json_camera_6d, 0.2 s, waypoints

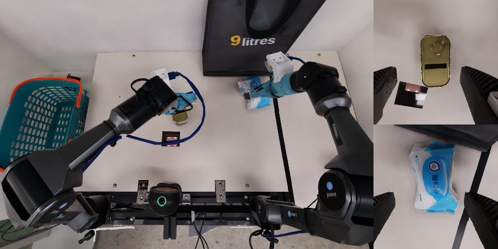R 273 -119 642, -8 -6 99, 96 -28 6, 94. L -46 -59 613, 5 0 100, 96 -26 -5, 82. Camera 827, -1 -29 -96
{"right": {"position": [0.273, -0.119, 0.642], "rotation": [-0.272, -0.959, -0.081, 0.959, -0.277, 0.063], "gripper": 0.094}, "left": {"position": [-0.046, -0.059, 0.613], "rotation": [-0.261, -0.965, 0.010, 0.964, -0.261, -0.048], "gripper": 0.082}}

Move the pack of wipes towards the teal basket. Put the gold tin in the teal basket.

{"right": {"position": [0.281, -0.124, 0.643], "rotation": [-0.265, -0.961, -0.078, 0.960, -0.271, 0.075], "gripper": 0.095}, "left": {"position": [-0.036, -0.058, 0.617], "rotation": [-0.278, -0.960, 0.035, 0.959, -0.279, -0.043], "gripper": 0.081}}
